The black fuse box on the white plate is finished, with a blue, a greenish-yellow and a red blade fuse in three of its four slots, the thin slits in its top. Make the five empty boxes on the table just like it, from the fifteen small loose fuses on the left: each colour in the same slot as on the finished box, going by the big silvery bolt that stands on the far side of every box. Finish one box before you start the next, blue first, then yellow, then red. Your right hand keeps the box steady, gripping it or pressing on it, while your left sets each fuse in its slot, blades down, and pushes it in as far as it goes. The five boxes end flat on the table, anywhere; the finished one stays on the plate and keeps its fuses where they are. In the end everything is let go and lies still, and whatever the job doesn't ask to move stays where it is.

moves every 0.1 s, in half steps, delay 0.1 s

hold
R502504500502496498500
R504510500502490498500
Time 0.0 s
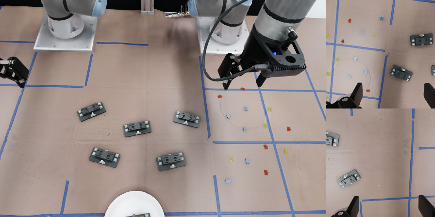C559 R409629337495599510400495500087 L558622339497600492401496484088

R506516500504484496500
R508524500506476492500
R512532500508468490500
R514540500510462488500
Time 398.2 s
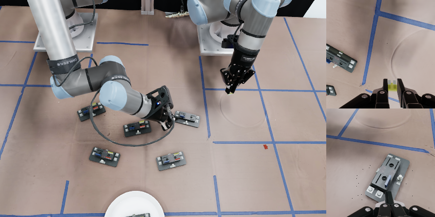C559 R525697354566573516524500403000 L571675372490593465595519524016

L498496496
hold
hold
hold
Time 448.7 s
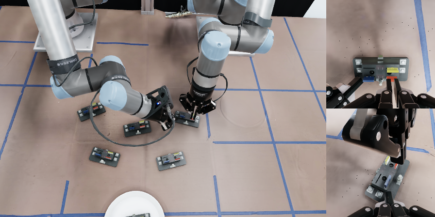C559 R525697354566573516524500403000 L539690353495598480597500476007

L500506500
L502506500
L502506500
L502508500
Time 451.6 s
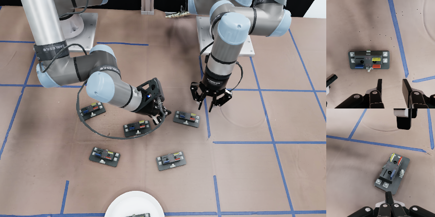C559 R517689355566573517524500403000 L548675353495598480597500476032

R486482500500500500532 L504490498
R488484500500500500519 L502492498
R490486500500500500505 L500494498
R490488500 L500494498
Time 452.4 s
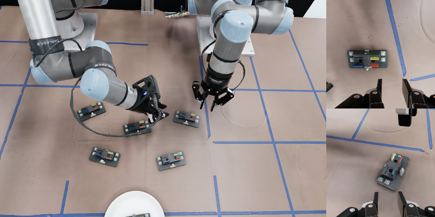C559 R514686355566573517524501403032 L548674353495598480597500476032

R494490500
R494490500
R494490500
R494490498
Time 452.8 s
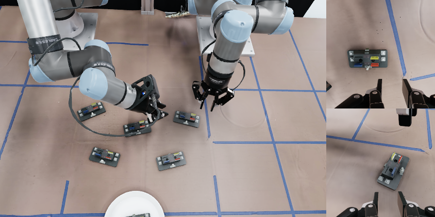C559 R514685355566573517524501403032 L548673353495598480597500476032

R494490498
R494490498
R494490498
R496492500
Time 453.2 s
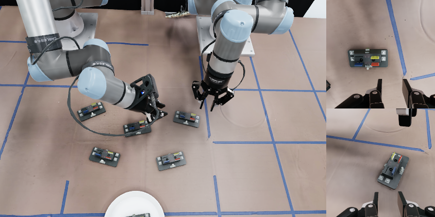C559 R513685355566573517524501403032 L548673353495598480597500476032

R498494500
R498494500
R500496500
R500496498
R500496498
R500496498
R500496498
R500496498
R500496498
R500496498
R500496498
hold
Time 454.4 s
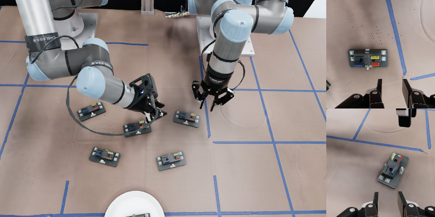C559 R513684355566573517524500403032 L548673353495598480597500476032

hold
hold
hold
hold
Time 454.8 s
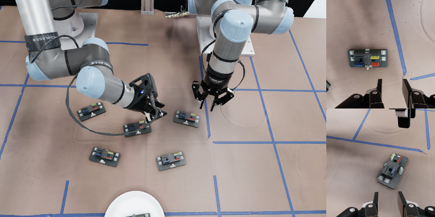C559 R513684355566573517524500403032 L548673353495598480597500476032

hold
hold
hold
hold
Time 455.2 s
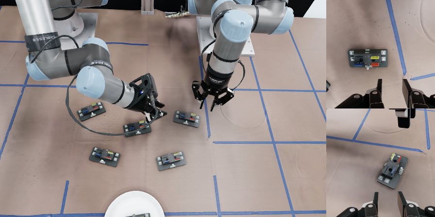C559 R513684355566573517524500403032 L548673353495598480597500476032

hold
hold
hold
hold
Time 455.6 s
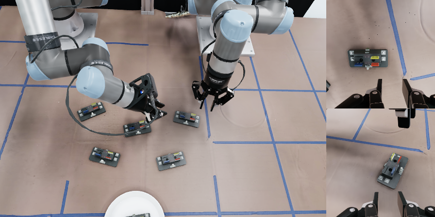C559 R513684355566573517524500403032 L548673353495598480597500476032

hold
hold
hold
hold
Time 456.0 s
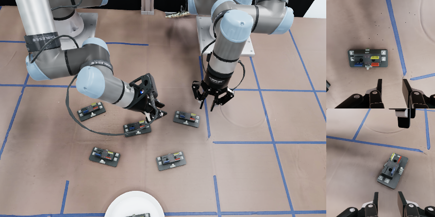C559 R513684355566573517524500403032 L548673353495598480597500476032

done
